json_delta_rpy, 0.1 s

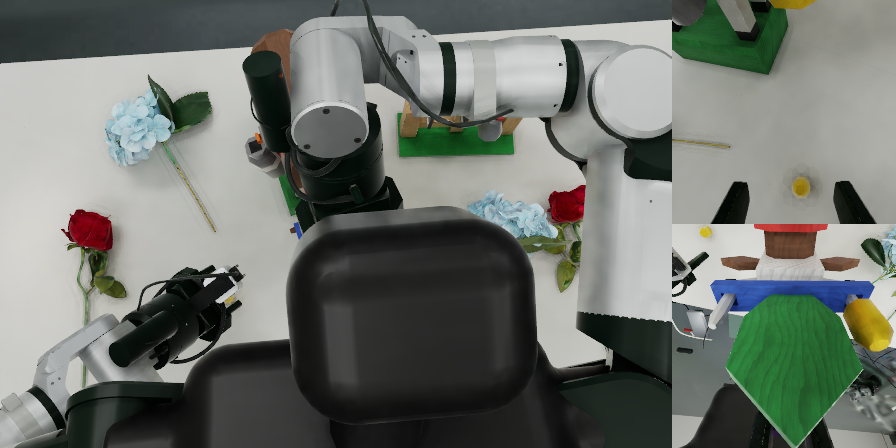R 211 -9 413, -42 -9 -90, 24 -97 -1, 20. L 209 203 103, 44 -46 -77, -83 -54 -16, 58. Camera 60 26 1192, 22 -2 -98, -8 -100 0

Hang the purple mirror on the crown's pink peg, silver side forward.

{"right": {"position": {"x": -0.1, "y": -0.2, "z": -0.7}, "grip": 0.00}, "left": {"position": {"x": -4.3, "y": 4.3, "z": -9.2}, "rotation": {"roll": 0.3, "pitch": 2.6, "yaw": 1.3}}}
